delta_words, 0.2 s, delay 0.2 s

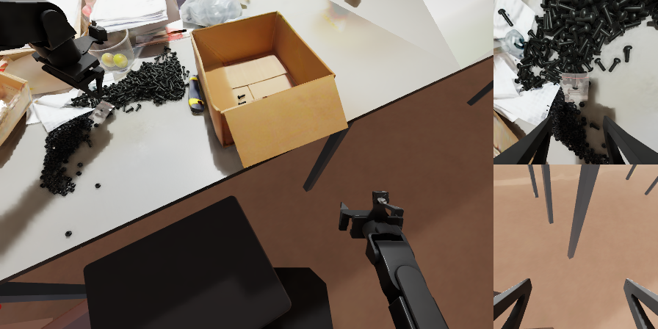R 316 590 203, 11 56 82, 99 -14 -4, 99. L -380 360 413, -16 98 8, 89 18 -42, 53. Base. Camera 455, -1 87 50, 100 1 0

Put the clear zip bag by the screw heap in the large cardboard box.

R right 0 tipaway 0 L left 14 down 29 near 6 tipnear 1 tipleft 1 close 1 B500500500
